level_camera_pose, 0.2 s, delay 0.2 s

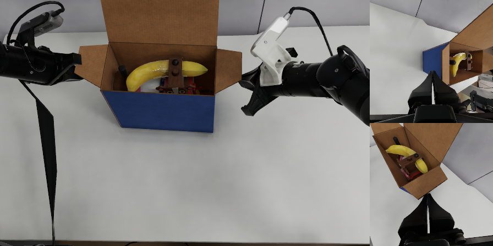R 90 643 370, -57 71 42, 60 2 80, 0. L -266 644 398, 49 82 30, 86 -50 -5, 0. Camera 851, -5 92 40, 100 5 0
R523661343443571542560502580000 L434661350549582530586450495000

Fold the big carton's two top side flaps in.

R514650344443571542560501580000 L442651350548582531586450497000
